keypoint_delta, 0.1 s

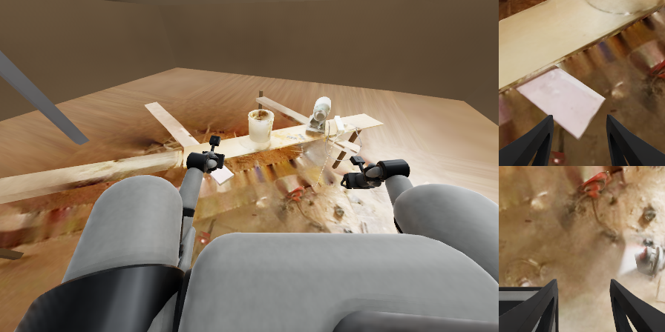R 476 544 405, 1 89 45, 100 0 -1, 46. L -157 493 521, 10 66 75, 98 7 -19, 46. Base. Camera 679, 0 72 69, 100 0 0

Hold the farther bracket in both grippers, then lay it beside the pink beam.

R500500500495500501504500501 L500500500496500501504500499 B510497503
